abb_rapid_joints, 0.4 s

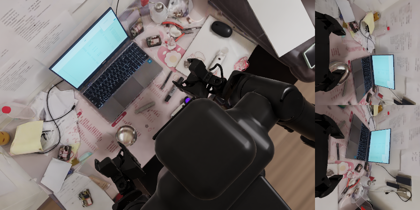R joints 59 -18 0 -142 -14 26 -6, 263 -218 158, 81 13 -57, 16 -99 -1, 105. L joints 61 12 3 -144 7 30 -1, 252 224 148, 80 -11 -59, -15 -99 -1, 105. Camera 142 37 1217, 8 -8 -99, -73 -69 0
T_ROB_R: MoveAbsJ [59.5,-18.3,-0.3,-141.6,-14.1,25.7,-5.6], vmax, fine, tool0;
T_ROB_R: g_MoveTo 104.6;
T_ROB_L: MoveAbsJ [61.4,12.2,2.9,-144.2,7.3,30.1,-0.6], vmax, fine, tool0;
T_ROB_L: g_MoveTo 104.6;

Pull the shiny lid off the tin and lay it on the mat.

T_ROB_R: MoveAbsJ [56.8,-22.0,3.3,-143.4,-12.2,30.2,-3.8], vmax, fine, tool0;
T_ROB_L: MoveAbsJ [62.8,17.1,4.1,-138.9,10.1,20.3,-4.0], vmax, fine, tool0;
